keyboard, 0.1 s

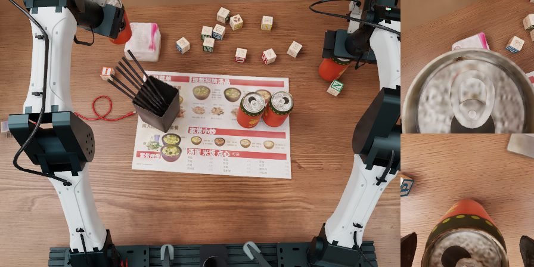R 384 787 491, 5 95 30, 99 0 -14, 92. L -214 687 517, 22 86 46, 93 -3 -37, 63. Camera 888, 0 95 32, 100 0 0

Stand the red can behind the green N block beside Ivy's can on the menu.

R> f1 x18 L> d23 r3 s6 e4 x14
